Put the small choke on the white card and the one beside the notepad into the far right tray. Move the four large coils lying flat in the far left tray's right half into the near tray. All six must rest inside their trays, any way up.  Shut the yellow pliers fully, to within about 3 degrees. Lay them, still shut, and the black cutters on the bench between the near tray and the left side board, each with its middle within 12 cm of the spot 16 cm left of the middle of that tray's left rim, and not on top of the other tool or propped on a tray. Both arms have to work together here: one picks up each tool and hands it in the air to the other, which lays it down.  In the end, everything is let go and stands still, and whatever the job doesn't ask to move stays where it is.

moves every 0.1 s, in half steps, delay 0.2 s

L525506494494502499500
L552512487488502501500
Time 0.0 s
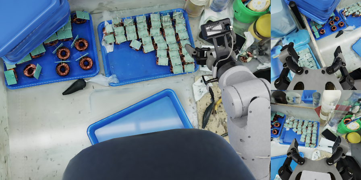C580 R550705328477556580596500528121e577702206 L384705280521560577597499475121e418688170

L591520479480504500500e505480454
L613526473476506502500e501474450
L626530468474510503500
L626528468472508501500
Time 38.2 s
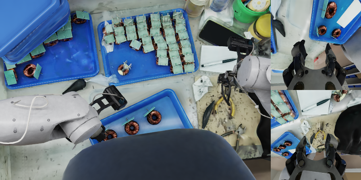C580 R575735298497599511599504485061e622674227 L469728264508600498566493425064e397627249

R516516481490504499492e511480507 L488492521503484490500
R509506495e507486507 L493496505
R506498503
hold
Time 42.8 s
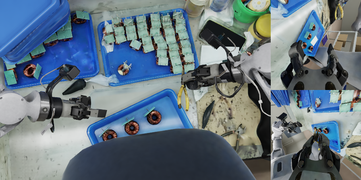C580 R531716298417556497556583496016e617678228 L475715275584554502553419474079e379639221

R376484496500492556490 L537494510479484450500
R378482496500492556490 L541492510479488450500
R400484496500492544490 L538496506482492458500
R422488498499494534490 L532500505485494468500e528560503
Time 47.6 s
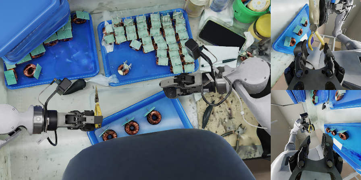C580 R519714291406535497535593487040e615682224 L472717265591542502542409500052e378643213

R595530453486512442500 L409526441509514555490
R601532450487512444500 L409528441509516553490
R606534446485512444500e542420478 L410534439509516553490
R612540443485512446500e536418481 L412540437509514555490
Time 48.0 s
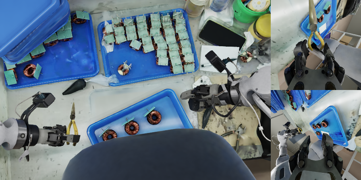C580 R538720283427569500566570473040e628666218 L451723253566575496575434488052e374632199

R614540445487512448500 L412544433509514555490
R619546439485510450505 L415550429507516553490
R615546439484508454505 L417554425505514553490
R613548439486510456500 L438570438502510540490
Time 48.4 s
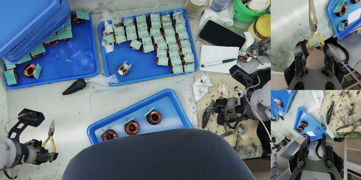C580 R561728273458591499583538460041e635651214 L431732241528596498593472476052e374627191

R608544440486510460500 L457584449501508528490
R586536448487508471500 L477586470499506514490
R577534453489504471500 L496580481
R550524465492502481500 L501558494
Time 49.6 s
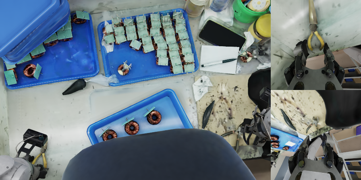C580 R589739258492599490587502450044e638636213 L418759230500600499595499468051e375638197

R504510504509506493500 L502500498500500502514
R505520511517512488500 L502500498500500502514
R501538508524518482491 L502498498500500500512
R500528500514510485491
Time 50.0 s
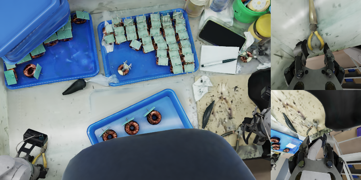C580 R590740260495600496585502447044e638636213 L418759230500600500595500468057e375638197

R498538500518512484494
R500556504515510487500
R496572496507502495500
R500558496 L500478500
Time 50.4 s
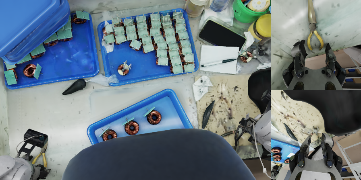C580 R591747263505599510579502439036e637637217 L418759230500600499595500468064e375637197

R501540494 L500456500
R500524498 L499428506
R500516498e490494537 L499408506
R500506498500500500465e493490529 L499418508
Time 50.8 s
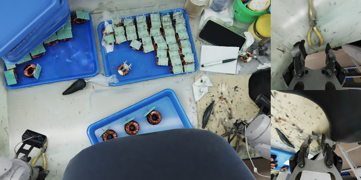C580 R591757262507599512579502439036e635638228 L418753229500600499595500468064e374634194

R501496506500500498465 L499436508
R500498504500500500476 L499466506
R498498504500498500478 L499488506
R500500500500500500478
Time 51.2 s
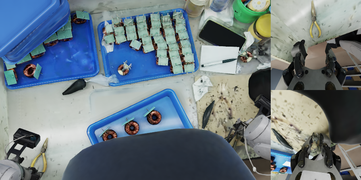C580 R591759262507599511579501438024e634637232 L418739229500600499595500468064e374624188

R500500502500500500478
hold
hold
hold
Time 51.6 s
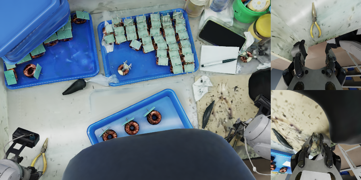C580 R591758262507599511579501439024e634636232 L418738230500600499595500468064e374624187

hold
R500470500 L507488509501498488500
R500440500 L514476518500496476500
R481404512505500511490 L513460533501490466506
R468380523508498519490 L518448544500486456507
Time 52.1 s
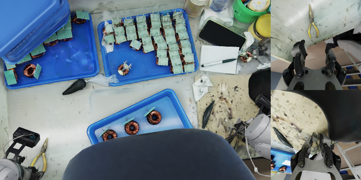C580 R591755261508599510580499440024e635636227 L420736230507600499595493469064e375622186

R446380541515496534490 L519444552501484452508
R432384539512484541490e498484421 L521444554501484452505
R421398550515484548490 L529448553501484452506
R414414554517484550490 L535450552499484452505
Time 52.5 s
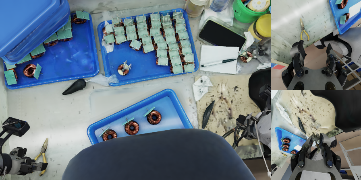C580 R581733266489598515582518445024e638637207 L427725238541591500589460477072e376618182

R404424555519482550490 L547452553497486449506
R396434552517480552490e500528522 L553454555497488449500
R387450547517478552490e501524552 L569458557497490447500
R380456550517480554490 L581464556495490447500
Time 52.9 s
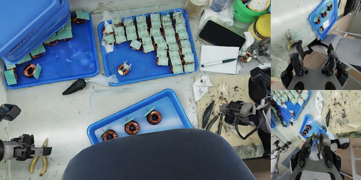C580 R561716276451584521575554460023e637637204 L436714249572569505569429486079e375622186

R377472542515478552490 L595474556495492453500
R378488536515478550490 L603482552492494457500
R374496530513476548490 L610486549492496459500
R373504524512474545490 L610492549494498461500
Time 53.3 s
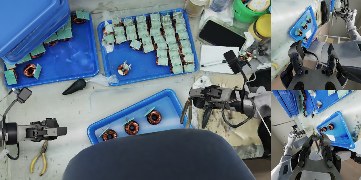C580 R535705287418553522549585480023e636637223 L454705261592539509540409492080e374632197

R369504521512474545490e385508684 L610494547494498463500e532598557
R367502523511474547490e366536659 L608494547493498465500e543602551
R390508515511476535490 L585494539495496471500
R411508509507482529490 L565496529496498478500
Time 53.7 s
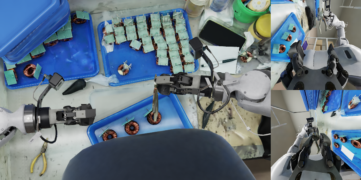C580 R509701294402516512515599495023e620635257 L476702272599513510513401497080e379648210

R451504503502492516490 L533500515497500488500
R480512494 L512504503
R498506496 L500504502
hold
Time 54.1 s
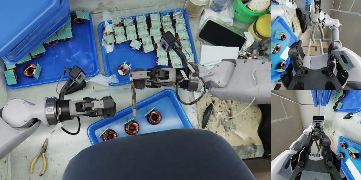C580 R495701297400498502499600501023e603641271 L487701277599500511500400499080e385659217

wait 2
L520500498492500499500
L539496496484500498500
L553490491484500498500
L557490494486500499500
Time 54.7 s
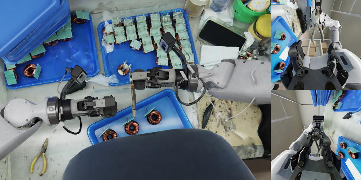C580 R495702296400499502499600500023e603641272 L490702277599500511500400503080e385660217

L551492497492502497500
L540496502
L520500502500500500460
L506500501500500502460
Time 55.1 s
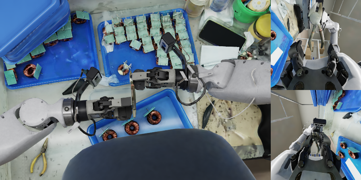C580 R495702296400499502499600500023e603641272 L500700276599500511498401511080e388662220

L500502500500500502460
L500500500500500500460
L500500500500500500460
L500502500500500500460
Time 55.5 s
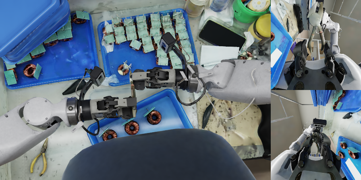C580 R495702296400499502499600500023e603641272 L502700276599500511499401511054e388663221

R500500500500500500514
R500500500500500500512
R500500500500500500510
hold
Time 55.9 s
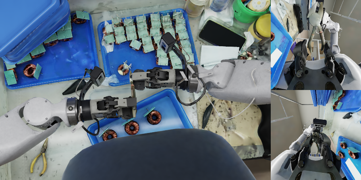C580 R495702296400499502499600500028e603641272 L501700276599500511499401511054e388663221

R528500501500500498500 L475500493502500502490
R554502501 L447502489501502506490
R591514515508498481500 L424522472505506527490
R612524523516494465500 L418536458508512545490
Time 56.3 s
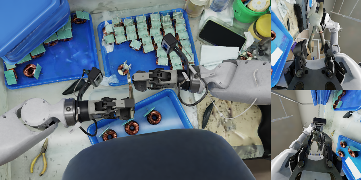C580 R498702296400499501499600500034e605639270 L498701275599501510500401511054e387661219

R613522537522492456500 L425540448509514553490
R603526540525492452500 L435538449511514553490
R600526546525490450500 L439538448511516553490
R604528545523490448500 L439540448511516553490
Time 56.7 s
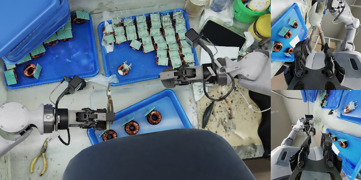C580 R518708299403525496524596512034e613631265 L483709266594533503533406505054e379649212

R608528547525490448500 L439540444509516553490
R608530547525490450500 L439542442509516553490
R612532549525490450500 L439544442509516553490e493480469
R616534548523490450500 L439544442509516553490
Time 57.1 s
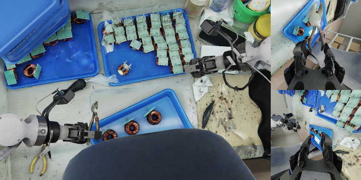C580 R539715306420559495555578530034e616621261 L469719255573568496568427493054e376640205

R618534550523490452506e501484494 L442546438509516553490
R617534552523490452506e500492498 L442548434509516553490
R615534552520492456506 L445552430507516551490
R616534550518492458500 L443556430507516551490
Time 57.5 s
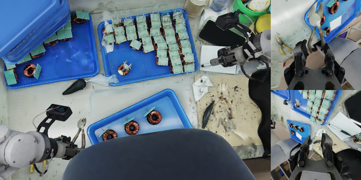C580 R563724315446584501575547547037e616616260 L455730244538592497590462480054e375638202

R616536548518492460505 L458572440504514541490
R614538546518492460500 L471586447501510530490
R593534535513494467500 L483586466498504516490
R570526525509494475500 L496580480495502506490e518554502
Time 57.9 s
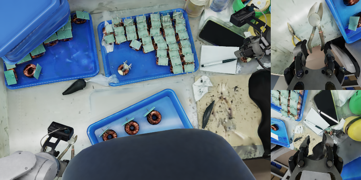C580 R586731325473596512581516557043e614615262 L443743234505600501595496469054e376643203

R537514514503498486500e500512502 L499558494e515542493
R514506503e506508497 L501540492
L500522496
R504500500 L500512498
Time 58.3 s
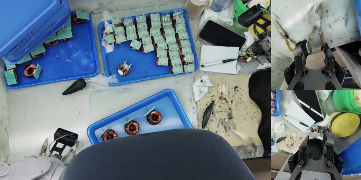C580 R598735330487598516580501560044e612617264 L442757230500600499595500468054e379652205

R504500500 L502506500
R504500500
hold
hold
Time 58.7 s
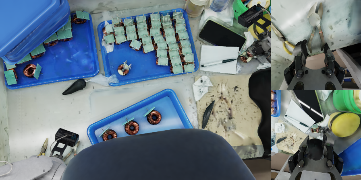C580 R598735330487598516580501559044e613617263 L442759230499600499595500468054e380654205

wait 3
R494508503500490500500 L500500500500500500514
R487520505500482500500 L500500500500500500514
R480544504500478500500 L500500500500500500512
R480564502500478500500
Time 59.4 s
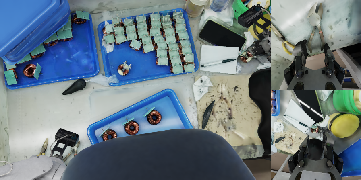C580 R598736330486598516578501563044e612618264 L442759230500600499595500468059e380654205

R486566497498486500500
R492560495
R496544496 L500474500
R496534496 L500450500
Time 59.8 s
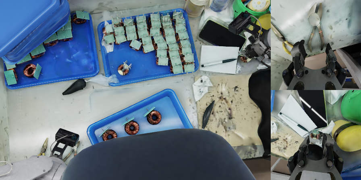C580 R595747331485598515570500571044e608625269 L442759230500600499595500468066e380653205

R494522497 L499418510
R494514497 L499396514e482450474
R494506499500500500460 L498394544e487460485
R494500499500500500460 L497406566
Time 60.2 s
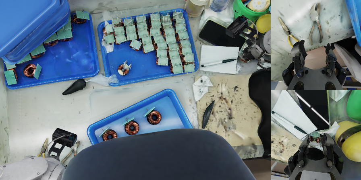C580 R595753331485598515570500571044e606630270 L442747230499600498595500468066e378649204

R494498499500500502469 L497432572
R494500499500498502469e485492509 L498456564
R496500500500498502469e485492509 L500480536
L501492514
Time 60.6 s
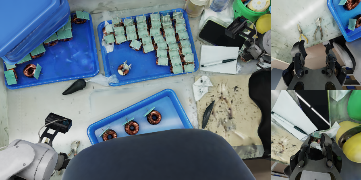C580 R595753331485598515570500571032e605630271 L442731241500600498595500468066e376644204

hold
hold
hold
R498472500
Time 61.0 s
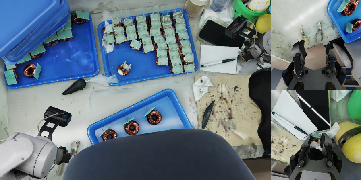C580 R595753331485598515570500572032e604629271 L442729244500600499595500468066e377644206

R498442500
R491402505
R484380502502496500490
R438402500504484500490
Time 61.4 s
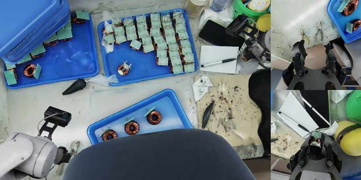C580 R594746330484598513569501572032e605623270 L442729244500600499595500468066e377644206

R398436492502476500490
R373472481500470500490e475478510
R367486485502466500490e468492519
R363496480500466502490
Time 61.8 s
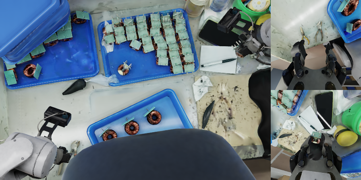C580 R580730328483598512560500580032e605611267 L442729244500600499595500468066e377644206

R365502479500466500490
R365502479500466500490
R364502476500466500490
R365502479500466498490
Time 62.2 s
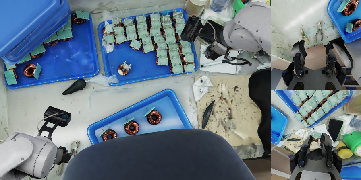C580 R554729324480598509540500592032e596610272 L442729244500600499595500468066e377644206

R365502479500466498490e431520527
R365502479500466500490e431526523
R364502476498468502490
R379522480500470500490
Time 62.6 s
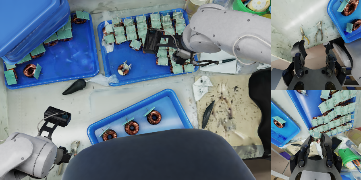C580 R527729320480598504518500598032e581612278 L442729244500600499595500468066e377644206

R393544483500474500490
R437572486498484500490
R471588493500494500490
R496582496
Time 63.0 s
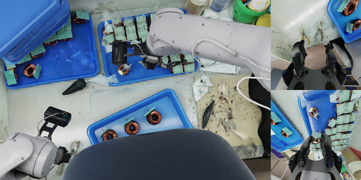C580 R505734317479598500499500600032e567620281 L442729244500600499595500468066e377644206

R501568494
R500548498
R502536498e470514497
R500520500500500500514e470498497
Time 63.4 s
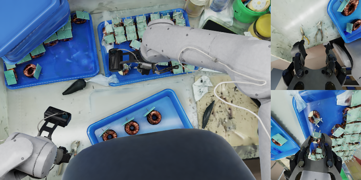C580 R503749316479598499497500600032e561630282 L442729244500600499595500468066e377644206

R504508502500498498513
R502500504502498498511
hold
hold
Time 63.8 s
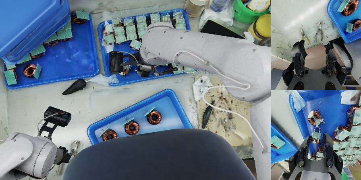C580 R503752316479598499497500600042e557631282 L442729244500600499595500468066e377644206

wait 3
R500474502
R502448500
R508410503
R512386501
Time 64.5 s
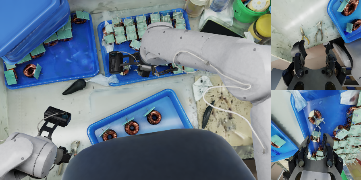C580 R503749316479598499497500600044e558628282 L442729244500600499595500468066e377644206

R544388498
R575404493
R604430488
R612446487
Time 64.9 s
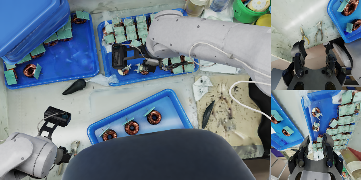C580 R509730315479598499496500600044e566612279 L442729244500600499595500468066e377644206

R594462487
R571470491
R537484494
R512494497
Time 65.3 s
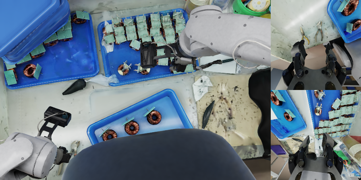C580 R528720312480598500496499600044e581602274 L442729244500600499595500468066e377644206

hold
Re510506501
Re510506501
hold
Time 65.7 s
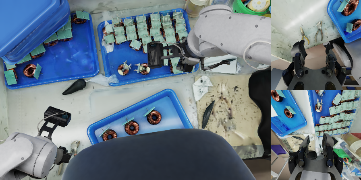C580 R531718312480598500497499600044e584600273 L442729244500600499595500468066e377644206

hold
hold
hold
hold
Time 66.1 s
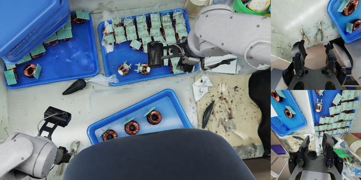C580 R531718312479598500497499600044e585601273 L442729244500600499595500468066e377644206

hold
hold
hold
hold
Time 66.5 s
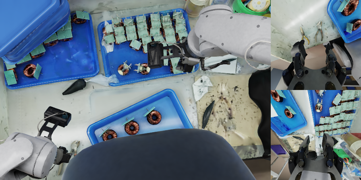C580 R531718312479598500497500600044e585601273 L442729244500600499595500468066e377644206

hold
hold
hold
hold
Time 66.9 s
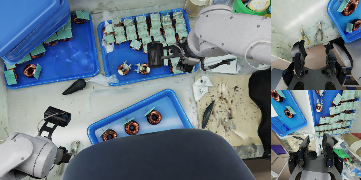C580 R531718312479598500497500600044e585601273 L442729244500600499595500468066e377644206

done
